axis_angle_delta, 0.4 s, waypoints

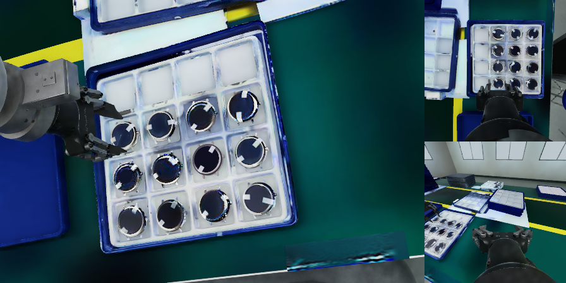R 296 -344 166, 77 21 -60, 27 -96 1, 102. L 308 121 30, 0 -9 -100, -100 -3 0, 51. Camera 114 -225 697, 22 29 -93, -12 -94 -32

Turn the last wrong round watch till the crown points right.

left position: 0.7 -2.1 2.5; rotation: -0.62 0.46 0.63 8.4; gripper: 5.4
